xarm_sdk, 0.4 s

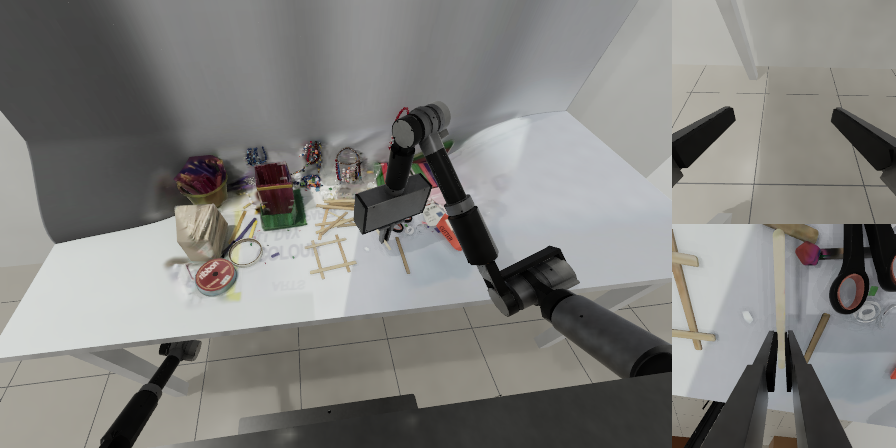R 545 -173 45, 1 0 -100, 29 -96 0, 5. L 654 411 -385, 75 0 -66, 0 -100 1, 82. Base. Head -7 50. Camera 143 -9 611, 63 -7 -77, -12 -99 0
right.set_servo_cartesian([545.5, -173.0, 44.7, 179.7, -0.4, 17.0])
right.set_gripper_position(56)
left.set_servo_cartesian([654.1, 410.9, -384.6, 179.0, -48.7, 1.0])
left.set_gripper_position(850)
base.move(0.0, 0.0, 0.0)
head.move(-7.0, 49.9)

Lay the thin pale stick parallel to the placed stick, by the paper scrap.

right.set_servo_cartesian([526.0, -166.0, 43.6, 179.7, -0.3, 10.9])
right.set_gripper_position(0)
left.set_servo_cartesian([654.0, 411.0, -384.7, 179.0, -48.7, 1.1])
base.move(-0.2, -0.2, 0.0)
head.move(-6.9, 49.9)
